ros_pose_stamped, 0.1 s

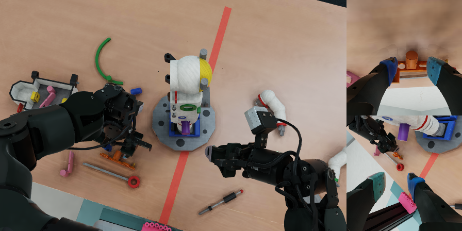R 239 -70 192, 15 76 -64, 37 -64 -67, 25. L 218 147 23, -30 1 -95, -12 -99 3, 34. Camera 60 -38 912, 30 9 -95, 28 -96 0
right_pose: {position: {x: 0.2394, y: -0.0703, z: 0.1919}, orientation: {x: -0.893, y: -0.142, z: -0.149, w: 0.400}}
right_gripper: {position: 0.0247}
left_pose: {position: {x: 0.2181, y: 0.1473, z: 0.0226}, orientation: {x: 0.986, y: -0.063, z: -0.154, w: 0.004}}
left_gripper: {position: 0.0344}

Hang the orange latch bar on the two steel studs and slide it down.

right_pose: {position: {x: 0.2396, y: -0.0704, z: 0.1921}, orientation: {x: -0.893, y: -0.142, z: -0.149, w: 0.400}}
right_gripper: {position: 0.0261}
left_pose: {position: {x: 0.2138, y: 0.1481, z: 0.0127}, orientation: {x: 0.986, y: -0.067, z: -0.154, w: 0.000}}
left_gripper: {position: 0.0304}
